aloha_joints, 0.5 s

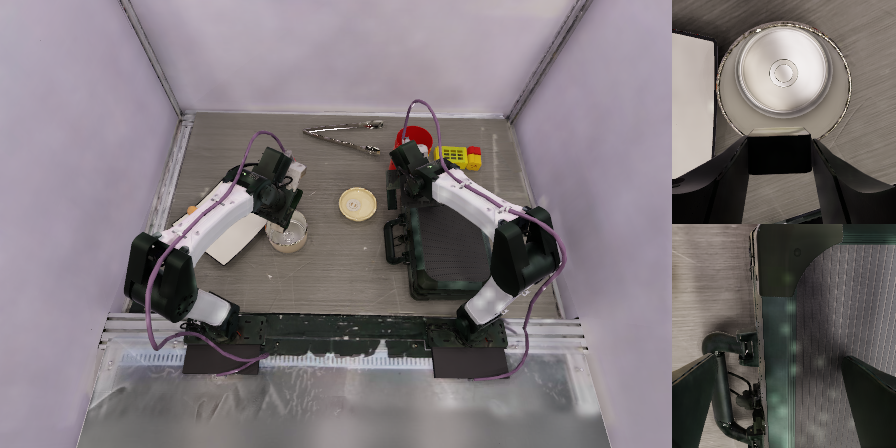R joints 29 94 70 -43 22 21, 329 -182 114, 49 -14 -86, 1 -99 17, 87. L joints -26 81 62 -47 0 0, 265 176 128, 36 -18 -92, -44 -90 1, 40. Camera -198 39 981, 47 -1 -88, 1 -100 1
[-0.454, 1.412, 1.074, -0.818, 0.002, -0.001, 0.45, 0.502, 1.642, 1.218, -0.750, 0.377, 0.372, 1.00]

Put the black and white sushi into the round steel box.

[-0.455, 1.419, 1.075, -0.823, 0.003, -0.005, 0.12, 0.524, 1.665, 1.175, -0.681, 0.383, 0.418, 1.00]
